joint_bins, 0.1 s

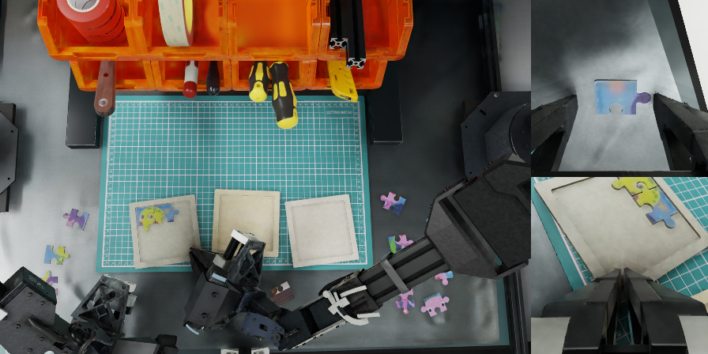R joints 34 45 -7 -73 57 101, -164 76 18, 52 67 -53, 85 -45 26, 0. L joints -46 18 21 1 53 -25, -268 206 19, 2 2 -100, -93 36 -1, 51. Camera -186 -10 790, 19 -3 -98, -2 -100 3

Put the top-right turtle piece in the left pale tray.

128 128 128 128 128 128 0 128 128 128 128 128 128 234
